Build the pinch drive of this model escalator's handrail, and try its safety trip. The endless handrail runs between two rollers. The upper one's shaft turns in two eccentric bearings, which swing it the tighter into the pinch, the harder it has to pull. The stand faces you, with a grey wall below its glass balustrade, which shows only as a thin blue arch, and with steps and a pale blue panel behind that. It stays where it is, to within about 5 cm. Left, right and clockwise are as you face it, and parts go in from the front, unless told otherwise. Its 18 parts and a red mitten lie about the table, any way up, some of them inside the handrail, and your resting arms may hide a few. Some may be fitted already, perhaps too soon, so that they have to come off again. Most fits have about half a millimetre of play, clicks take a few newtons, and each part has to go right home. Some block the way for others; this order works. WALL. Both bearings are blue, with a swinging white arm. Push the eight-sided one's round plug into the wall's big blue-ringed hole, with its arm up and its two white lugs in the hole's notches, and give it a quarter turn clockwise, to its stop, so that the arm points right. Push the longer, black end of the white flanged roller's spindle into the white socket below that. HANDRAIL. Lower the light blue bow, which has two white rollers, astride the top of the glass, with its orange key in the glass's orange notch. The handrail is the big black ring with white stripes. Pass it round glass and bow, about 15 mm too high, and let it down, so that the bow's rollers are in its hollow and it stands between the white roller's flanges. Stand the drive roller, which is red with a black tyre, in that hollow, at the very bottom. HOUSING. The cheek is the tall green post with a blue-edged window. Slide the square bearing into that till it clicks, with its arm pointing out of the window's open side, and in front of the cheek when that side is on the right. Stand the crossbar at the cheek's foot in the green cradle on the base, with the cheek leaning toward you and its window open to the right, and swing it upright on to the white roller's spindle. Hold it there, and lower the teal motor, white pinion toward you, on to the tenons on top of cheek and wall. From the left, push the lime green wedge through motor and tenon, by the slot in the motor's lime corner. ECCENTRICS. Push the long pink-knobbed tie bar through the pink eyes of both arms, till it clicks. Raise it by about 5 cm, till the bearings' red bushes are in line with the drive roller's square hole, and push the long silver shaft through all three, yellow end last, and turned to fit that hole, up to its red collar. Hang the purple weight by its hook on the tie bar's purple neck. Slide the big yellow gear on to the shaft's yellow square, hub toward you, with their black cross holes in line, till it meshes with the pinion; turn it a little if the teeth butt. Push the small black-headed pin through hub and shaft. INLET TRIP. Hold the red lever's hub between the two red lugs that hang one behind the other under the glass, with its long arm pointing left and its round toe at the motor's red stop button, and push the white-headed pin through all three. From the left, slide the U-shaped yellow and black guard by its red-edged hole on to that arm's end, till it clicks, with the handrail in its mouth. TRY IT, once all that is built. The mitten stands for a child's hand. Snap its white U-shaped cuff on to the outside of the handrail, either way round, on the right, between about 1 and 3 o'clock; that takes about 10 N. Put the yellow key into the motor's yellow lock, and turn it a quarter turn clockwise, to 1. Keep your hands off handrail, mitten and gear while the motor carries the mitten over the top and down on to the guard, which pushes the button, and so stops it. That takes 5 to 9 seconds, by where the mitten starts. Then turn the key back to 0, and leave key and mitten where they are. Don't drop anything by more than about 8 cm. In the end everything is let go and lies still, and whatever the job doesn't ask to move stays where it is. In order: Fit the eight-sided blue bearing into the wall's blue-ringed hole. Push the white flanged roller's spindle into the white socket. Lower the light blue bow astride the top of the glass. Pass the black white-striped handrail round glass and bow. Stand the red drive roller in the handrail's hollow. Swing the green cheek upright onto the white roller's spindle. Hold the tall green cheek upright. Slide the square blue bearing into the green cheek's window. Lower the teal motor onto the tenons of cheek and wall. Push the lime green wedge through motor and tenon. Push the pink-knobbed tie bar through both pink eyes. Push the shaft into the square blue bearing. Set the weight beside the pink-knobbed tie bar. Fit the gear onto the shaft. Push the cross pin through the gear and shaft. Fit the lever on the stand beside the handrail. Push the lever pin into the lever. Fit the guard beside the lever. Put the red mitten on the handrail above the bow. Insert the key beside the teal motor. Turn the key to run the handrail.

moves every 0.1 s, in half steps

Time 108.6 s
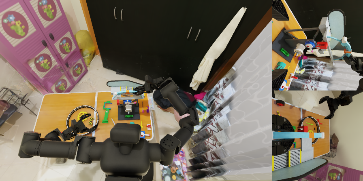C558 R498769409416554496495500600015e592750339 L422801365574528561564501423106e357717292

R500498500498500498490
R500504500
R498510500
R500516500
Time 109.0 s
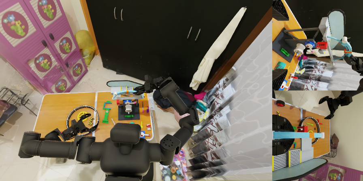C558 R498769409416554496495500600015e592750339 L422801365574528561564501423106e357717292

R500516500
R500520500
R500522500
R500522500
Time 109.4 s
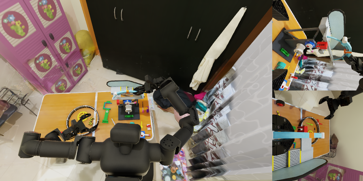C558 R498770409416554496495500600015e592750339 L422801365574528561564501423106e357717292

R500520500
R500514500
R500514500
R500514500
R500514500
R500514500
R500514500
R500514500
R500514500
R500514500
R500514500
R500514500
R500508500498500498524
R500500500500500498524
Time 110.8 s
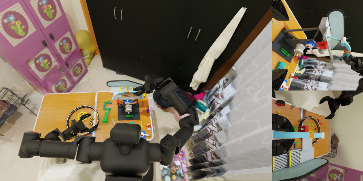C558 R498770409416554496495500600017e592750339 L422801365574528561564501423106e357717292

R500500500500500500520
R500500500500500500508
R500504498
R502506498
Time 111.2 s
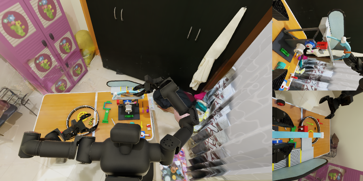C558 R498770409416554496495500600038e592750339 L422801365574528561564501423106e357717292

R502504498
R502504498
R502504500
R500504500
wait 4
R506496499 L498504502502504502460
R512492500 L498508502503506505460
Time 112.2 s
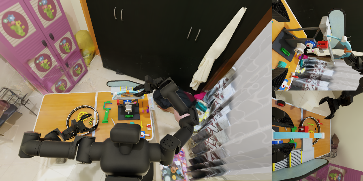C558 R499770409416554495495500600038e593750339 L422802365575528560562501422094e357718292

R532480503 L495520509508518513460
R546468505 L494530513513530522460
R555472500502506502540 L486538522518538529474
R554482490502508502540 L486542524519542531485
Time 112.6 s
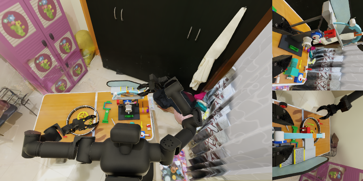C558 R508766408416554497497500600058e598748334 L421810365582537543539517410047e357724293

R558514464503516507540 L483546532521544534494
R561536447504524511538 L483548532523548534500
R574560426502530510527 L482546536525548534500
R579566419502532510516 L482546536525546534500
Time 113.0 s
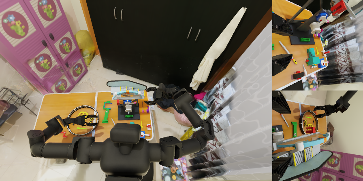C558 R519770400413547513513497599100e611748315 L419821367583552521502534406044e358736296

R580572415501532508506e567402351 L484544536523546534500
R573570418499528508500e542350395 L485546534523548534500
R543550442497516506500 L493520531516526517500
R552558441495518505500 L493520529516526517500
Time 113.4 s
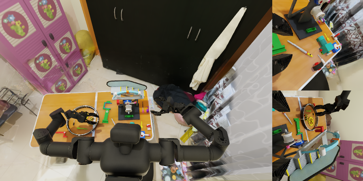C558 R533781386414539533534496594106e620724292 L416832372572569503462543418044e362750304

R532534460499514506500 L492518515510522516500
R549554443495520503500e491426503 L496522526513526518500
R565552433502530510500e491440503 L484542522520542529500
R581582407496532512500 L491546531523548532500
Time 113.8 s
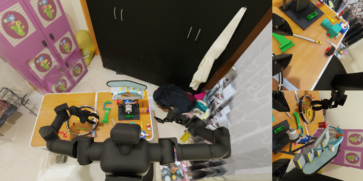C558 R545790375419532549551496586106e620712291 L413841374557582493434540436044e368757312

R576574417496530512500 L489544533523548534500
R567564429497526510500 L489544533521550534500e542532553
R543542454499518506500 L491544531521550532500e543528547
R525526471499510504500 L493544531521548532500
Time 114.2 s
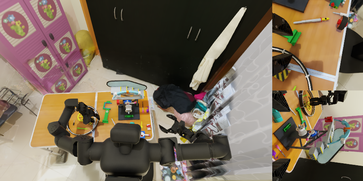C558 R556800363426527562564500577106e620716289 L409853379530595490408526472044e376763322

R510508489 L491542529519548531500
R505504497 L498540526520548529500
R500500502 L499534522516540525500
L500532516513536522500
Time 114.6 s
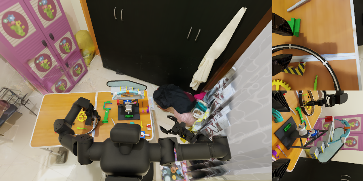C558 R557801362426527562565500576106e620717289 L407862383506600496400506505044e380765326

L500520510510524514500e500492510
L505508505505514507500e495486507
L491502503503506507500
L497500504
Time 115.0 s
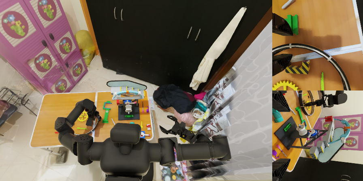C558 R557801362426527562565500576106e620717289 L407864384500600500401500514044e381764327

L498498502
hold
hold
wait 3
L500516500
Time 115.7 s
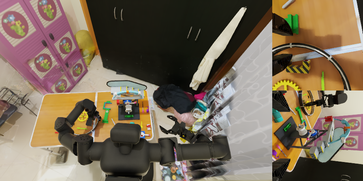C558 R557801362426527562565500576106e620717289 L407864384500600500401500514044e381765327

L498532500
L501556496
L501570496
L501544494
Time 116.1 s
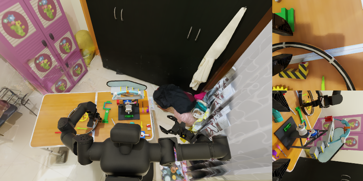C558 R557801362426527562565500576106e620717289 L407875384500600500401500514044e384768328

L501530494
L500534500
L502530498
L500520498
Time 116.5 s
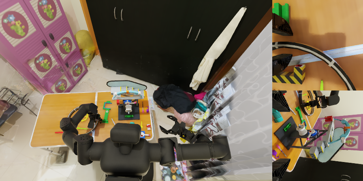C558 R557801362426527562565500576106e620717289 L407880384500600500401500514044e386769329

L500510500
hold
L500500502500500498460
L500500502500500498460
